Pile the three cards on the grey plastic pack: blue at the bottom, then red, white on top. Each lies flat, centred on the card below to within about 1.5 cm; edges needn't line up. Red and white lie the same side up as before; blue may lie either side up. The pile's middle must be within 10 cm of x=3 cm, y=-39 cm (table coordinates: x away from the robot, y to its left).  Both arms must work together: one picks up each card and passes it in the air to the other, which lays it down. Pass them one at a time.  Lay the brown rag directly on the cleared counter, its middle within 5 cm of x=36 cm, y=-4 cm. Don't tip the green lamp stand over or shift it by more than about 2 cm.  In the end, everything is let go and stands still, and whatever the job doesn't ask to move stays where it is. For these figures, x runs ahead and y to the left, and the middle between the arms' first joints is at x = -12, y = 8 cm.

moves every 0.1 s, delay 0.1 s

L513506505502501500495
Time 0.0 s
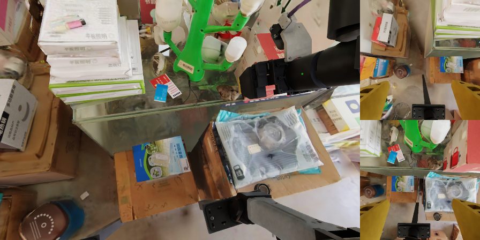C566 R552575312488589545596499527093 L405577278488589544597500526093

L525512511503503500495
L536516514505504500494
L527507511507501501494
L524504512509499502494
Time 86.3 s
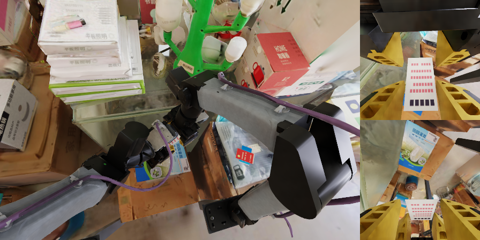C566 R508637303482597485563499422055 L503638296562562548562499421044

R500500499500500500494
R500500499500500500494
R500500500500500500494
R500500500500500500494
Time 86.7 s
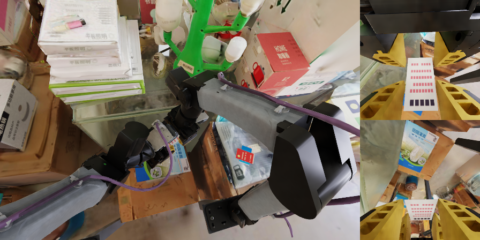C566 R508638302482597484563499422046 L503638296562562548562499421044

R500500500500500500494
R500500500500500500494
R500500500500500500495
R500500500500500500495
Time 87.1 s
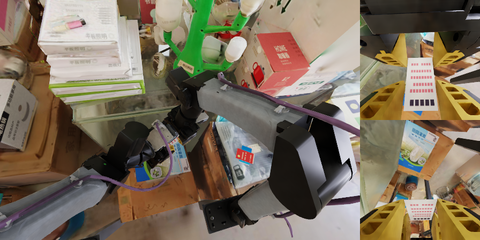C566 R508638302482597484563499422044 L503638296562562548562499421044

R500500500500500500507
hold
hold
hold
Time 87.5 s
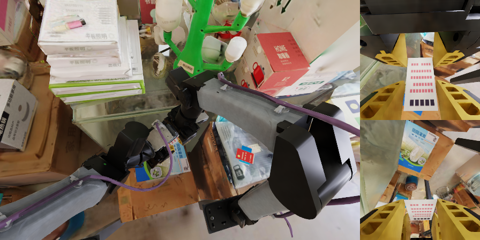C566 R508638302482597484563499422044 L503638296562562548562499421044

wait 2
L500500500499500500517
L500500500499500500517
L500500500500499500511
L501498502
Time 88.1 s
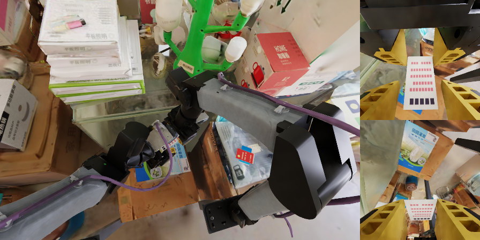C566 R508638302482597484563499422044 L503639296561563547562498421061

L501498502
L502498501
L502498501
L502497501
R513501506 L493491495
R527502512 L484484488
R529502512 L483482486501499499500
R536502505 L475475487501495500500
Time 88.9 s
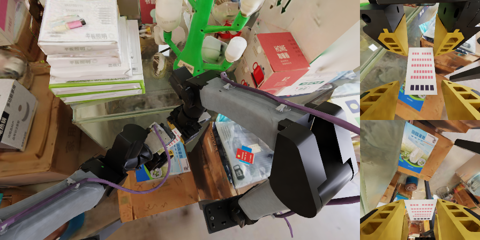C566 R513638305482597485561499421044 L499638293560564548563498423061

R538502494500497500500 L469477487500491501500
R538501489500496500500 L465484485497488502500
R539500487501496501500 L463487484496486503500
R539501484501496500500 L464490484496486503500
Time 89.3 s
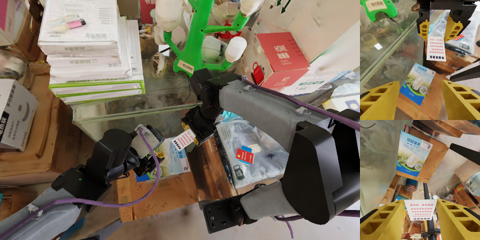C566 R524639302481597485560499420044 L491631290556563553570499428061

R542502479501496500500 L461491483495485504500
R530501485501496500500 L469494487496489503500
R531502486500495500500 L469494487496488503500
R534503485500495500500 L467494485495488503500
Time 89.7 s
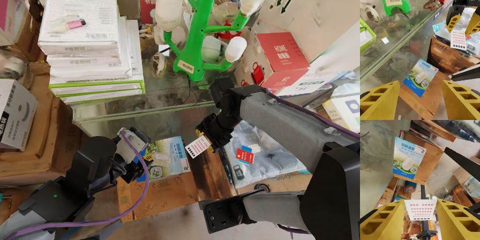C566 R534639297481597486561501420045 L483628287548566558578499437061

R542505480499496500500 L462492482495486503500
R531502484499496499500 L470493487496489503500
R531504491499495499500 L481499490496493503500
R535508495498494500500 L490505492496496503500
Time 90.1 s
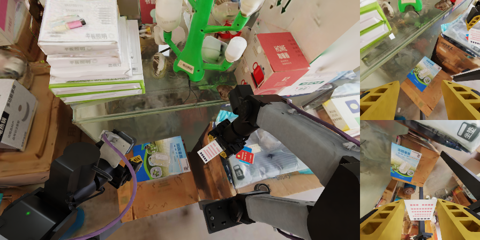C566 R545640294481597488560502420045 L475625283541567562584499446061

R545512495497496500500 L493503494498498502500
R535511495497495499500 L495500496
R533513495497493500500 L496500497
R535514496497492500500 L497498498
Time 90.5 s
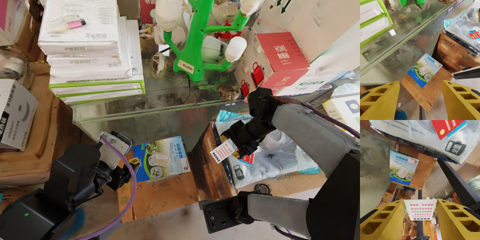C566 R556642294482598488559501420045 L474626282539570561585499447061

R543517498497494500500 L498498499
R532514500498493500500
R529514506500485500500
R529514513501477500500
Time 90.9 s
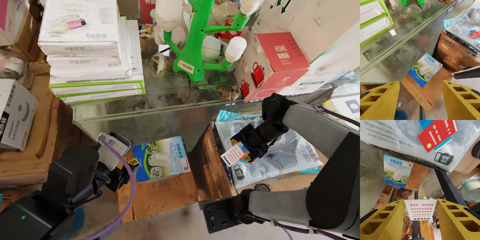C566 R567646292482597484562499421045 L473626282538569561585499447061

R536517517502473500500
R540518520503470499500
R541519520503469499500
R541519520503468499500
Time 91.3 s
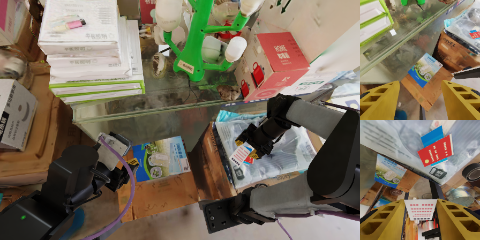C566 R576651295486597480578499438045 L473626282538569561585499447061

R540519519503468499500
R538518517502470499500
R531514513502475500500
R522517510501483500500
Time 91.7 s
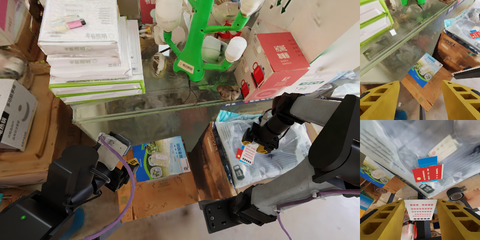C566 R586656299491597479592500460045 L473626282538569561585499447061

R514519506501489500500
R510521505500493500500
R508520504500495500500
R507518502500497500500
